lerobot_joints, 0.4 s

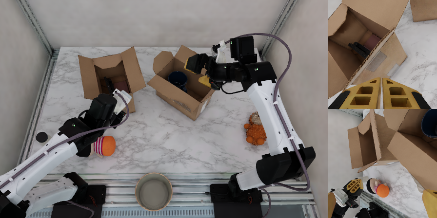R joints 14 85 95 -56 -39 37, 340 -122 336, 39 72 -57, 4 -63 -77, 91. L joints -37 59 49 -30 -21 14, 282 158 221, 78 -17 -60, -47 -79 -39, 0. Camera -157 6 973, 49 -3 -87, -1 -100 3
{"right_j1.pos": 13.7, "right_j2.pos": 85.3, "right_j3.pos": 94.6, "right_j4.pos": -56.1, "right_j5.pos": -38.6, "right_j6.pos": 36.6, "right_grip.pos": 98, "left_j1.pos": -37.1, "left_j2.pos": 59.3, "left_j3.pos": 49.5, "left_j4.pos": -30.0, "left_j5.pos": -21.3, "left_j6.pos": 14.1, "left_grip.pos": 0}

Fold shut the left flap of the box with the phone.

{"right_j1.pos": 13.7, "right_j2.pos": 85.3, "right_j3.pos": 94.6, "right_j4.pos": -56.1, "right_j5.pos": -38.6, "right_j6.pos": 36.6, "right_grip.pos": 98, "left_j1.pos": -30.1, "left_j2.pos": 64.9, "left_j3.pos": 48.8, "left_j4.pos": -21.2, "left_j5.pos": -16.5, "left_j6.pos": 18.5, "left_grip.pos": 0}
